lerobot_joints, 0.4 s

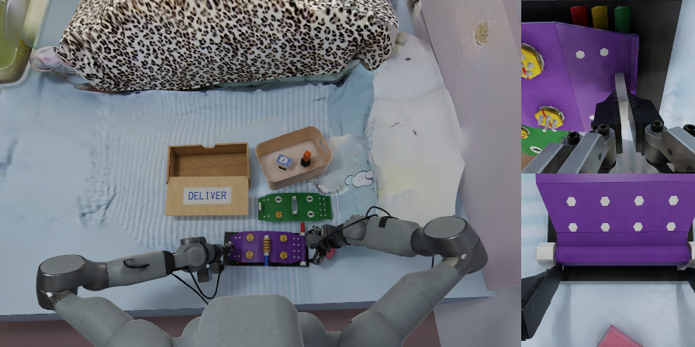R joints 31 38 -119 97 49 1 -20, 346 -197 21, 3 44 -90, 100 -6 0, 99. L joints -1 -36 81 -114 58 -4 36, 360 95 41, 32 -35 -88, 5 93 -35, 7. Camera 55 -22 1418, 40 -1 -91, -3 -100 -1
{"right_j1.pos": 30.9, "right_j2.pos": 37.9, "right_j3.pos": -119.4, "right_j4.pos": 96.8, "right_j5.pos": 49.5, "right_j6.pos": 0.7, "right_j7.pos": -20.2, "right_grip.pos": 99, "left_j1.pos": -1.3, "left_j2.pos": -36.1, "left_j3.pos": 80.8, "left_j4.pos": -113.6, "left_j5.pos": 57.8, "left_j6.pos": -3.6, "left_j7.pos": 36.1, "left_grip.pos": 7}

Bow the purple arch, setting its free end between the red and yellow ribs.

{"right_j1.pos": 30.7, "right_j2.pos": 38.4, "right_j3.pos": -118.7, "right_j4.pos": 97.3, "right_j5.pos": 50.2, "right_j6.pos": 1.4, "right_j7.pos": -20.4, "right_grip.pos": 99, "left_j1.pos": 1.4, "left_j2.pos": -32.8, "left_j3.pos": 80.0, "left_j4.pos": -110.6, "left_j5.pos": 58.4, "left_j6.pos": -5.3, "left_j7.pos": 18.4, "left_grip.pos": 0}
